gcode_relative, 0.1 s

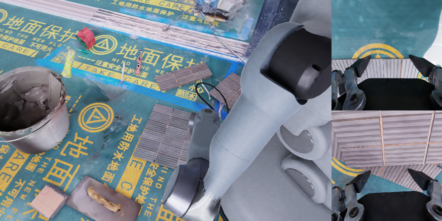R 268 -302 7, 0 4 -100, 98 18 0, 101. L 144 183 1, -7 -6 -100, -61 79 0, 101. Camera -135 568 1054, 46 -31 -83, -56 -83 0

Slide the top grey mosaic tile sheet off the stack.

T2 G91 G1 X-0.9 Y2.0 Z0.6 A0.1 B-0.2 C-0.1 S101.4
